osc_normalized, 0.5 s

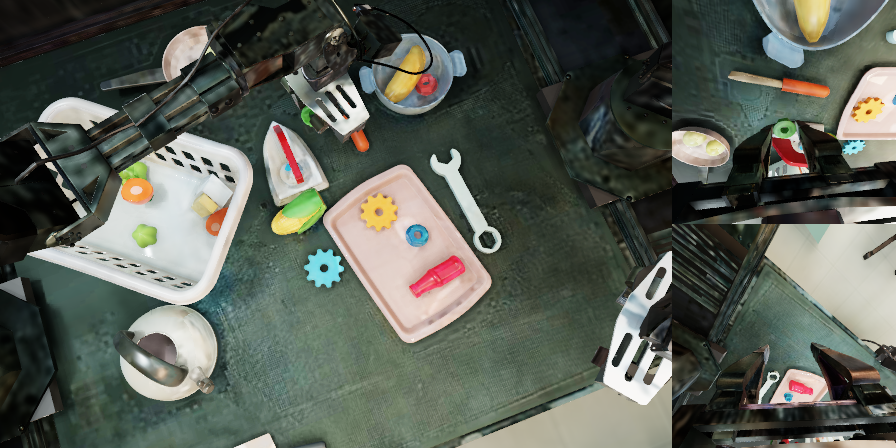R -229 -290 115, -12 -13 -98, -62 79 -3, 62. L 163 -60 53, -1 4 -100, -95 -30 0, 32. Camera -107 6 701, 17 -6 -98, -35 -94 0

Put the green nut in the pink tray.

[-0.002, 0.000, 0.001, 0.000, 0.000, 0.000, -1.00, 0.005, 0.001, -0.001, 0.000, 0.000, 0.000, 0.50]
